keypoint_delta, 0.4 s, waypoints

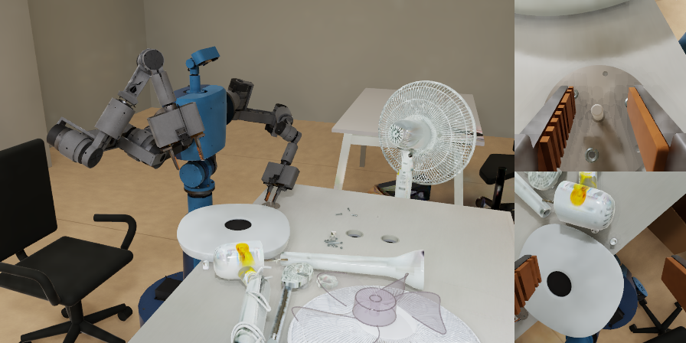R -192 455 1340, 30 95 -7, -87 24 -44, 68. L 54 796 1859, -38 71 -59, -84 1 55, 28. Camera 826, 0 34 94, 100 0 0

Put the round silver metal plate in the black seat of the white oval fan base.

R500500500500500500500499500 L499509499524499485477499516
